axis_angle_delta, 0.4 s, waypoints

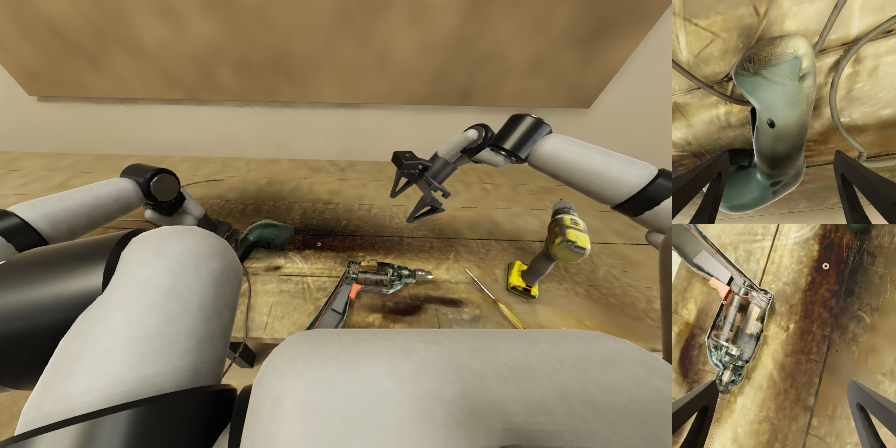R 456 -102 191, -13 53 -84, 97 24 0, 89. L 423 352 72, 21 -8 -97, 32 95 -1, 73. Base. Camera 62 61 535, 69 -1 -72, 0 -100 1

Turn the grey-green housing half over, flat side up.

right position: 0.0 0.0 0.0; gripper: 8.9
left position: 0.3 -0.5 -1.1; rotation: -0.05 0.29 0.96 0.4; gripper: 7.4
base: 0.0 0.0 0.0
